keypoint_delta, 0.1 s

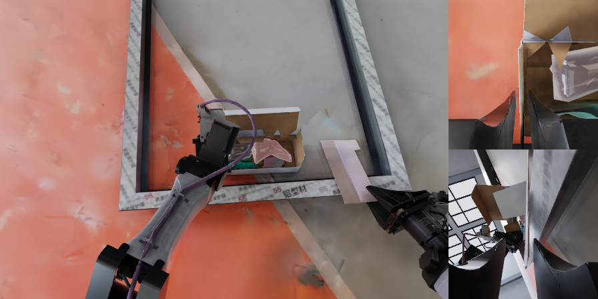R 340 717 182, -37 39 85, 2 91 -41, 30. L -30 782 286, -3 81 59, 100 -1 6, 13. Camera 810, 0 93 38, 100 0 0

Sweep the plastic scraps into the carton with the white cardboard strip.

R505498481495506496495497498 L499475500504499501495499501
